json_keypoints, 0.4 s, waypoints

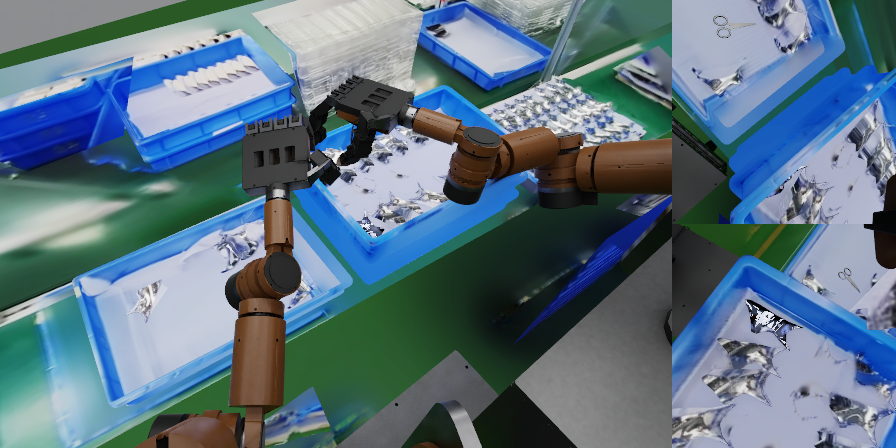R 566 -63 349, -2 38 -93, -97 21 11, 75, tips -93 -68 154, -121 -147 155, -97 -166 153, -37 -90 42, -19 -109 35. L 571 -7 351, 9 -54 -84, 100 5 8, 34, tips -94 76 147, -104 123 145, -76 138 146, -37 91 42, -18 109 35. Camera -5 353 986, 50 -36 -79, -59 -81 0
{"right": {"points": [568.9, -108.1, 460.2, 612.6, -72.6, 344.0, 519.8, -52.8, 354.3], "thumb": [-93.1, -68.2, 153.6], "index": [-121.4, -147.1, 155.1], "middle": [-96.8, -165.9, 152.7], "ring": [-37.3, -90.3, 42.3], "little": [-19.0, -109.1, 34.6]}, "left": {"points": [559.5, 57.5, 451.2, 597.6, -5.8, 352.8, 543.7, -8.6, 348.7], "thumb": [-94.4, 75.8, 147.2], "index": [-104.0, 123.4, 144.9], "middle": [-76.2, 137.8, 146.2], "ring": [-37.2, 90.7, 42.0], "little": [-18.4, 109.1, 34.5]}}

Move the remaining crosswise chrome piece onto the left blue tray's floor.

{"right": {"points": [564.9, -127.8, 490.1, 608.7, -91.9, 373.9, 515.5, -72.1, 384.5], "index": [-123.0, -148.9, 154.8], "middle": [-98.3, -167.7, 152.4], "ring": [-37.5, -90.6, 42.4], "little": [-19.3, -109.4, 34.0]}, "left": {"points": [558.9, 58.4, 450.6, 596.6, -5.6, 352.8, 544.8, -8.7, 348.8], "thumb": [-94.6, 75.8, 147.2], "index": [-103.8, 123.3, 145.3], "middle": [-76.0, 137.6, 146.4], "ring": [-37.3, 90.8, 41.9], "little": [-18.5, 109.2, 34.3]}}
